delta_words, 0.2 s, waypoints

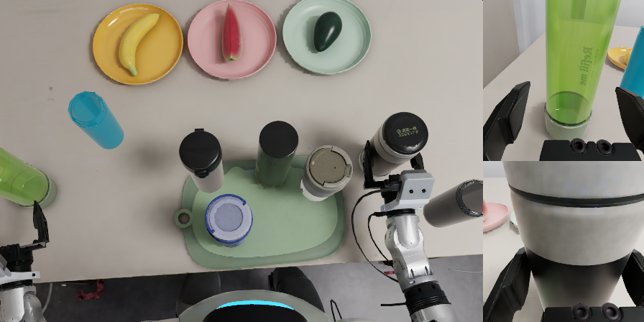R 272 816 257, -5 1 100, 100 0 5, 73. L -405 813 134, -20 0 98, 98 0 20, 82. Camera 939, 0 96 27, 100 0 0

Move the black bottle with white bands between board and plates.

R right 0 tipaway 0 close 41 L tipaway 0 open 1
